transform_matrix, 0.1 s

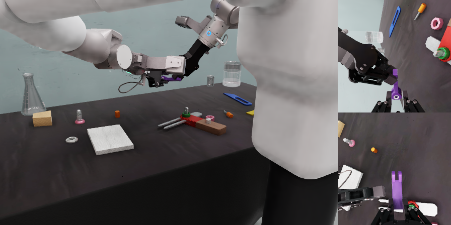R 515 -15 148, 35 47 -81, 28 -88 -39, 18. L 525 24 147, 45 -79 -42, -31 30 -90, 22. Camera -321 454 366, 83 -44 -34, -46 -89 0
right matrix: 0.895 0.281 0.347 0.515 0.092 -0.877 0.472 -0.015 0.437 -0.391 -0.810 0.148; gripper: 0.018
left matrix: -0.839 -0.310 0.447 0.525 -0.532 0.299 -0.792 0.024 0.112 -0.903 -0.415 0.147; gripper: 0.022

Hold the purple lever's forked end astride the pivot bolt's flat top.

right matrix: 0.895 0.281 0.346 0.515 0.092 -0.876 0.473 -0.015 0.436 -0.392 -0.810 0.148; gripper: 0.000
left matrix: -0.839 -0.311 0.446 0.531 -0.531 0.297 -0.793 0.015 0.114 -0.903 -0.415 0.142; gripper: 0.021
